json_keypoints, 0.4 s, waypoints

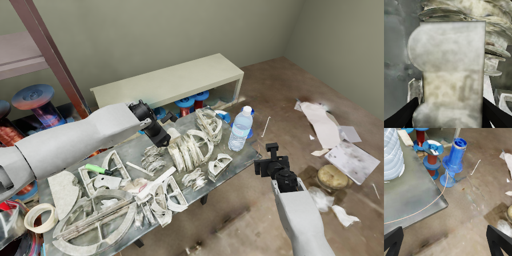R 593 -292 68, 79 -10 -60, 2 -98 19, 89. L 649 169 140, 19 -25 -95, -80 -60 0, 60. Base. Camera 156 60 794, 65 -2 -76, -1 -100 2
{"right": {"points": [498.1, -280.4, 139.8, 592.0, -238.2, 57.4, 594.4, -345.6, 77.7]}, "left": {"points": [627.1, 199.1, 254.4, 617.3, 145.1, 140.3, 681.5, 193.3, 140.3]}, "base": [0.0, 0.0, 0.000]}

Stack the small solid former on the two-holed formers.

{"right": {"points": [498.1, -280.5, 139.9, 592.0, -238.3, 57.5, 594.4, -345.6, 77.7]}, "left": {"points": [606.9, 152.7, 248.3, 613.5, 112.2, 133.8, 643.9, 136.2, 133.7]}}
